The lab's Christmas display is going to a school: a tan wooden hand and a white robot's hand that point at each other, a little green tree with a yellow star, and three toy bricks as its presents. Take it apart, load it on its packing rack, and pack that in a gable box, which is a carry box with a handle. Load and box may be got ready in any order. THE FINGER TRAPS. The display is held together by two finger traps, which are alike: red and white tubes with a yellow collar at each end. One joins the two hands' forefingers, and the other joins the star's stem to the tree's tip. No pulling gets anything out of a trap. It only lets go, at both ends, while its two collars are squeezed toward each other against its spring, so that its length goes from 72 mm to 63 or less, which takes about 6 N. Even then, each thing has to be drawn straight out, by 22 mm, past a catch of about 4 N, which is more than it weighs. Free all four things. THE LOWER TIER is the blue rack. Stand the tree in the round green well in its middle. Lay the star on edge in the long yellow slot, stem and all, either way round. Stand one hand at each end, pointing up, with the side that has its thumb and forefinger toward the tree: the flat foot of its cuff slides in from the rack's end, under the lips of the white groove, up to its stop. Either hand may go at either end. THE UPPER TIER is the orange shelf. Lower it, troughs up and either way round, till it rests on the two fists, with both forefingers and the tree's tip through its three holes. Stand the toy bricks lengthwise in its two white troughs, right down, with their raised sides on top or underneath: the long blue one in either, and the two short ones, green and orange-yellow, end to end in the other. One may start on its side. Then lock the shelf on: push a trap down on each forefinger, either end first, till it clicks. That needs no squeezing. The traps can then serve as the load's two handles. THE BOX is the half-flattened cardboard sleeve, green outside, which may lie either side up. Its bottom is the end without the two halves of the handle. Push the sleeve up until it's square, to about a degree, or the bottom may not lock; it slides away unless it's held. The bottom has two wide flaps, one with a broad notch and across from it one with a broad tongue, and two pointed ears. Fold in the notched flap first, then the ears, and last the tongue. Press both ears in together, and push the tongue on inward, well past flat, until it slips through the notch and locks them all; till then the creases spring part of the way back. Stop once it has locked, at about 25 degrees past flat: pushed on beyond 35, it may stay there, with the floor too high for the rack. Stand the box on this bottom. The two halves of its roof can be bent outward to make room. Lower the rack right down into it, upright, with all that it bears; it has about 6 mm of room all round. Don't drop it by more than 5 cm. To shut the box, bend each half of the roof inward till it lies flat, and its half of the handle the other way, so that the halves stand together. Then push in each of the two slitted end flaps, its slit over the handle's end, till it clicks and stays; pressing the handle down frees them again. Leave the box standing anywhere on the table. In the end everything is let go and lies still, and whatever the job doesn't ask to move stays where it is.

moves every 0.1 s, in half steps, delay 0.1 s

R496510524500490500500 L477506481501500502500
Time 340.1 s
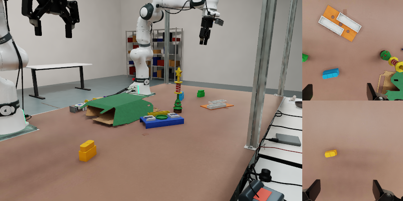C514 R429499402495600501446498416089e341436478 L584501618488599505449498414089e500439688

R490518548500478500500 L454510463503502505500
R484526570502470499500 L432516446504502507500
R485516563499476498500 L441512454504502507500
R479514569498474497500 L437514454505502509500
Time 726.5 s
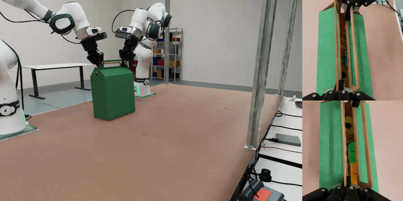C514 R427533551534592518574486434004e300437495 L453530578465591479425486565004e513442703

R489484521510496505514 L493514504496498490514
R489484521510496505512 L493514504496498490512
R489484521510496505512 L493514504496498490512
R487486522510496505500 L495514503498498489500
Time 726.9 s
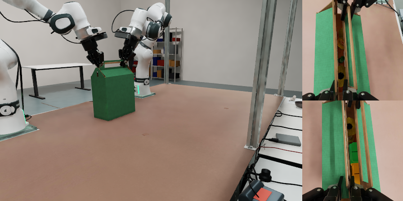C514 R427533551534592519574486434016e300437495 L452530578465591478425487565015e513442703

R485490518509496506500 L504516502499498491500
R487494513505496504500 L511514498500496493500
R487496510505496504500 L517514497500496493500
R487498510 L517514497500496493500
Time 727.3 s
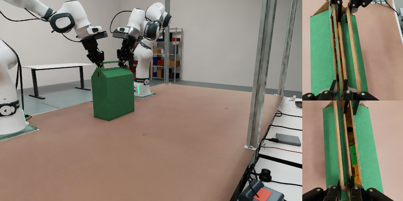C514 R427531552533592521574489434016e301437494 L450530579466591478426488566016e513442703

R487498510 L517514497500496493500
R487498510 L517514497500496493500
R486498508 L517514497500496493500
R477466500 L528482504500496493500
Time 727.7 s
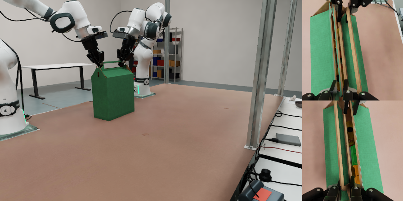C514 R427531552532592522575490434016e300437494 L450530579466591477425489566016e513442703

R467434492 L538448512500498493500
R457404484 L545416520
R449384475 L549392526
R455410476 L540410523
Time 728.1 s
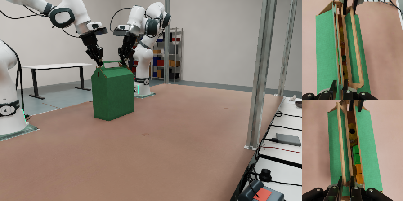C514 R425524552529593524575493435016e298438493 L453525580470593477424492565016e513442706

R464444480 L528440518
R475478485 L517472513
R481498488 L511490510
R485504488497500499506 L510494508503500501540
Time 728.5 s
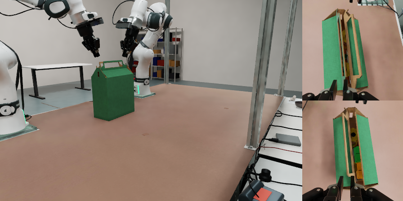C514 R422514551531592525576492435016e291441491 L456516581469592476424492565016e515443711

R485504488497500499506 L510494508503500501540
R485504488497500499505 L510494508503500501540
R485504488 L510494508503500501540
R487502489 L510494508503500501526
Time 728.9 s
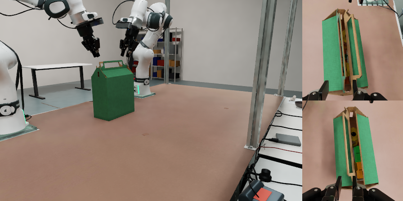C514 R422515551530592525576493435022e291441491 L456516581469592476424492564050e516443711

R489500490 L509494506503500501513
R492498491 L509494506
R494496494 L509494506
R494498494 L509494506
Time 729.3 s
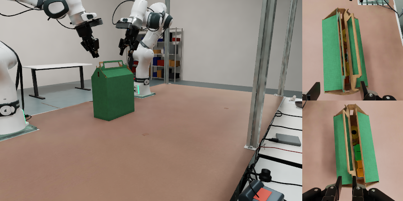C514 R421515550530592524576492435021e290441491 L456516582470592476424491564070e516443711

R495498496 L509494506
R495498496 L508492505
R495498496 L508492505
R495496496 L505492501
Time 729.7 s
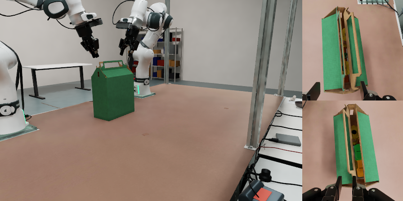C514 R421515550530592524576492435021e290441491 L457516582470592477424491564070e516444711

R495496496 L504494500
R497496495 L504496500
R497498495 L504496500
R498498497 L504496500
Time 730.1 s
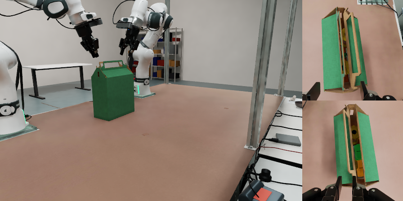C514 R421515550530592524576492435021e289442491 L457516582469592477424491564070e516444711

R498500497 L504496500
R498498497 L504496500
R498498497 L503496498
R498498497 L503498498
R498498497
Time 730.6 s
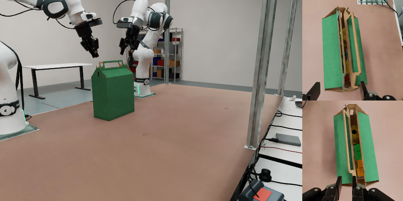C514 R421515550530592524576492435021e289442491 L457515583469592477424491564070e517444711

R498498497
R498498497
hold
hold
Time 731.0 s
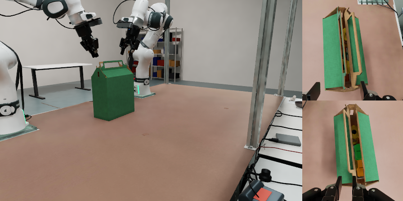C514 R420515550531592524576492435021e289442490 L458515582469592477424491564070e517444711

hold
hold
hold
hold
R505510469492494510500 L484504500508498490500
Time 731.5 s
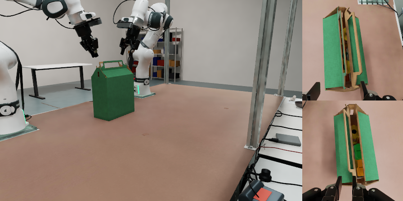C514 R420515549531592524576492435021e288442490 L458515582469592477424491564070e516444711

R507518442489488521500 L472510501515494479500
R510516440490488522500 L470510497516492476500
R521528438491488524500 L462516488521488469500
R528546443490486525500 L459524483525486461500
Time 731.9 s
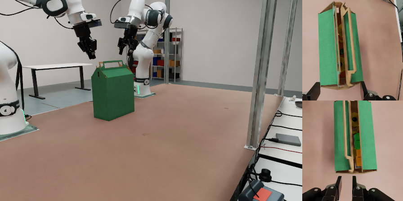C514 R418517541523595521579494439021e290441489 L455516585474595483423490562070e514443708

R528542462491490520500 L470522481520488467500
R529560482494494513500 L472526477516490472500
R527574498496498509500 L479532480513492476500
R523588503 L483534487514492480500
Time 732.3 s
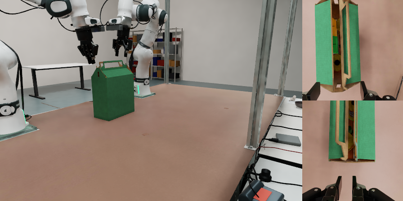C514 R418524535513597518583499444021e295439490 L450518584489599491419497558070e503438701

R524570504 L488550488512492488500
R520548506 L491564489507494493500
R520522509 L497574488506496499500
R519508512 L498576485
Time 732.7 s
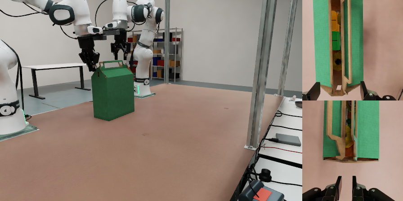C514 R419533534510598517583501444021e300437491 L450524584498600495418501557070e496437697

R519504512 L498568485502496503500
R519504512 L496560486501498506460
R519504512 L494552487501500506460
R519504512 L493548488501500506461
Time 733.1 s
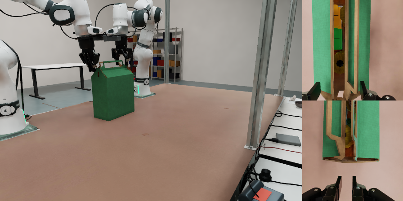C514 R419533534511598517583501444021e300437491 L452531583499600496417502555061e493436695

R515506509 L493544488500500504478
R513506506 L491536489500500504495
R511506503 L489534490
R510502501 L488536491
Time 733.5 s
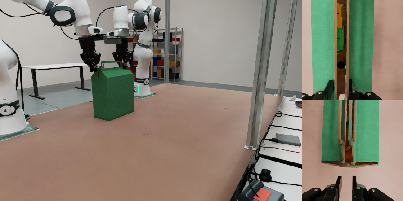C514 R420534535512598517583499445021e301437491 L452534582499600496417502555030e492436694

R507500500 L488540491
R507500500 L489544493
R507498500 L489540493
R507498500 L489534493
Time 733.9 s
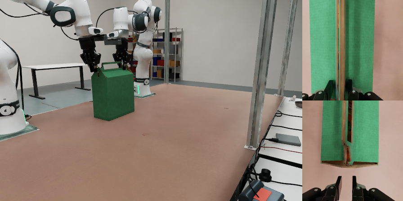C514 R420534535512598517583499444021e301437491 L452536582499600495417502555030e492436694

R507498500 L490530495
R507498500 L491528494
R507498500 L491528494500500504470
R507500503 L491528494500500504470
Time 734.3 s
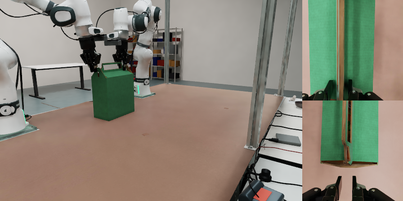C514 R421534535512598517583499444021e301437491 L452537582499600496417502555030e492436693

R505500504 L491528494500500504471
R503500505 L491528494500500504488
R501500506 L488518488499500505493
R500500504 L490510487499502505493
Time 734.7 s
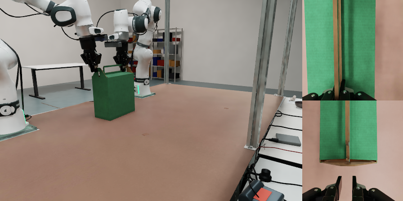C514 R421534535512598516583499444021e302437492 L452539583499600496417501555007e491436693

R500500504 L490508487499502505493
R500500504 L490508487
R500500504 L488506488
R499500505 L488506488
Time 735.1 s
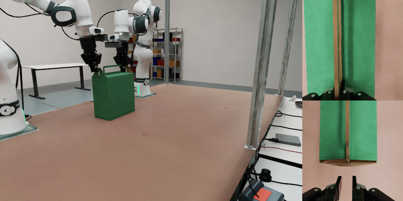C514 R421534535512598516583499444021e302437492 L452540582498600497417500556007e491436693

R499500505 L488506488
R498500504 L488506488
R499498503 L488506488
L488506488
L492504491
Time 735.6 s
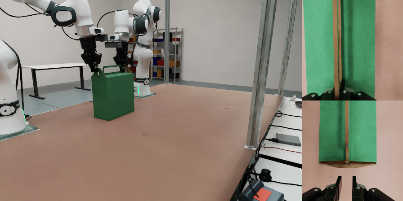C514 R422534535512598516583499444021e302437492 L452540582497600497417499556007e491436693

L495500491
R498500504 L496500493
L496498493
L497498495
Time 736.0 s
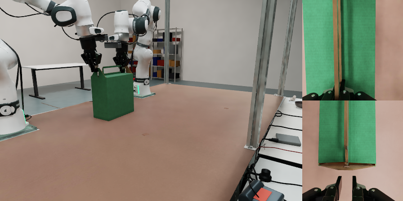C514 R422534535512598517583499444021e302437492 L451540582497600496417499556006e490436692

L497498495
L497498495500498500516
L497498495500498500516
L497498495500498500516
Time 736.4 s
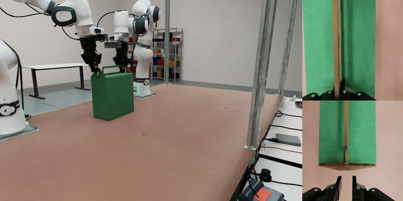C514 R422534535512598517583500444021e302437492 L451540582496600496417499556012e490436692

L501500497499500498505
hold
hold
L502502503
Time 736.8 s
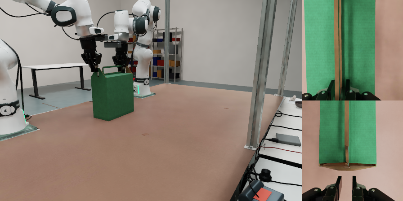C514 R422534535512598517583500443021e302437492 L451540581496600495417499556022e490436692

L502502503
L504502502
L504502502
L504502502
L503458505
L504414507
L518396529497498502500
L533390550491498505500
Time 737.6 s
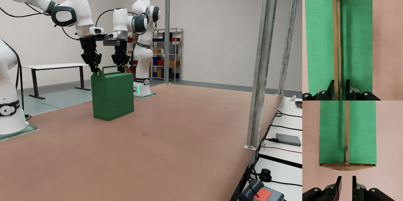C514 R422534535512598517583500444021e302437492 L449536580496600495417500556022e491436693

L554422577486496511500
L565454594482496516500
L564482601480496517500
L544496583485496514500
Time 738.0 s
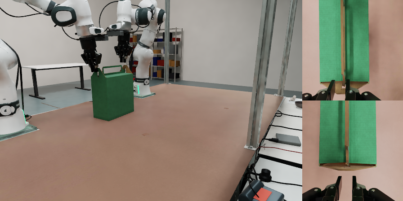C514 R422534535512598517583500444021e302437492 L455525585493599489417500556022e502438702

L522514559487498510500
L509528534490498504500
L505538520493498500500
L506538513495496496500e521512508
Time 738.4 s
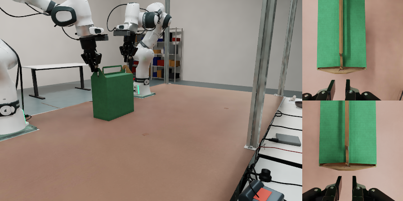C514 R422534535512598517583500444021e302437492 L458526593486598485417497556022e514443712

L510534508495496496500
L510528505496496498500
L506524506
L504522507
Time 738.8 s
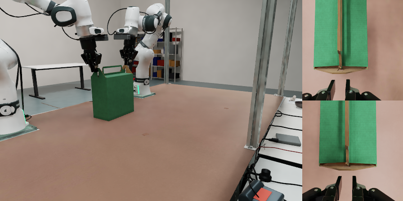C514 R421534535512598517583500444021e302437492 L459531594487598485417498556022e514443712

L504522507
L503520505
L503516505
L503510505
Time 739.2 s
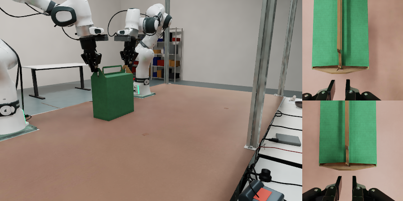C514 R421534535512598517583500444021e302437492 L459533594487598485417497555022e514443712

L502508503
L502506503495498496500
L502506503495498496500
L502506503
L502506503
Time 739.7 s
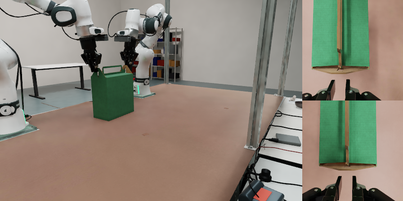C514 R421534535512598517583500444021e302437492 L459534594487598485417497556022e514443712

L502504503
L500504504
L499500505
L500498504
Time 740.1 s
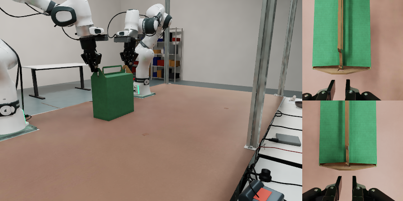C514 R421534535512598517583500444021e302437492 L459534594489598484416500555022e514443712

L500498504
L500498504
L500498504
L499498505
L499496505
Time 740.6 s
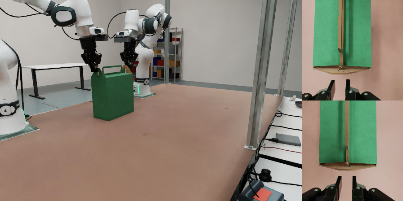C514 R421534535512598517583500444021e302437492 L459535594489598483416500555022e515443712

L499496505
L500498504
hold
hold
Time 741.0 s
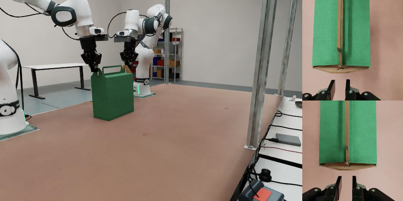C514 R421534535512598517583500444021e302437492 L459534595489598483416500555022e516444713

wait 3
R505500509 L495500491
R511500519 L487500482
R516500526500498500500 L482502474
R522502531 L483502468
